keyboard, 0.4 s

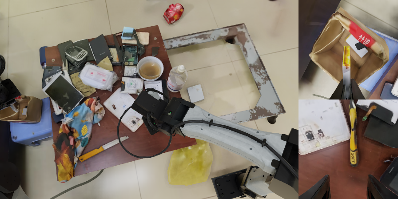R 31 673 156, -13 97 22, 87 0 49, 42. L -478 632 202, -29 96 2, 73 21 65, 6. Camera 768, 1 95 32, 100 -1 0

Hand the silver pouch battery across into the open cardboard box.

R> a4 f50 w16 q3 x1 L> a16 f57 k1 l1 x6
